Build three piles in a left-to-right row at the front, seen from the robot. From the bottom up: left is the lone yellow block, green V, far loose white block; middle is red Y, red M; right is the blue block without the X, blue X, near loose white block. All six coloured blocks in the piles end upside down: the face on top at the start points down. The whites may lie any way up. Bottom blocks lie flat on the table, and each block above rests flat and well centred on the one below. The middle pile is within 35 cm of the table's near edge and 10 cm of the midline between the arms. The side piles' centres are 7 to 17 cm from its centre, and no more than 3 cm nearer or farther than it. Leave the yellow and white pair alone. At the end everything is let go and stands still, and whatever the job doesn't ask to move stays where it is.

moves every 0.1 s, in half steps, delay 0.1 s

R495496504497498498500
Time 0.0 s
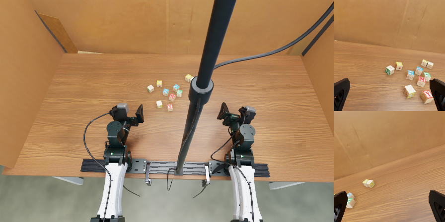C561 R574687360504506600594533494097 L456687362517509598597482484098

R489494507493496496500
R474480519481488488500
R460454530479480480500
R449432548473472471500
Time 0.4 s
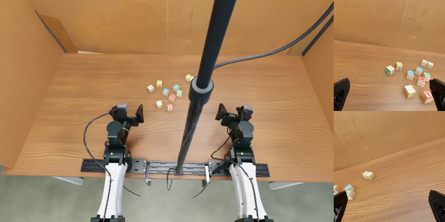C561 R571690362499520598595530496097 L456687362517509598597482484098

R436430561469466467500
R424438580467460463500
R417440592468456461500
R412452603468454461494
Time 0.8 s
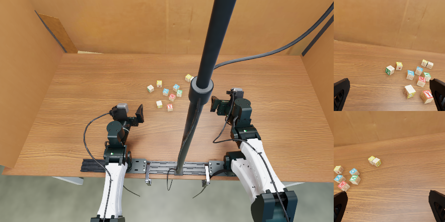C561 R560685373486547587599514508097 L456687362517509598597482484098

R406460609468450464494
R400478612468448464491
R393486615471446468494
R391504611472446469491
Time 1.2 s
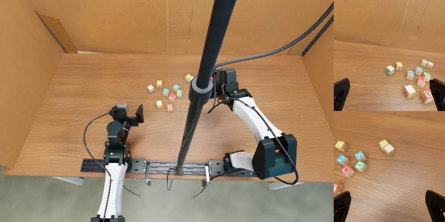C561 R547686388479571567596503527088 L456687362517509598597482484098

R391516607475448472494
R394528594475448475492
R399536586477450476494
R404546575479452480491
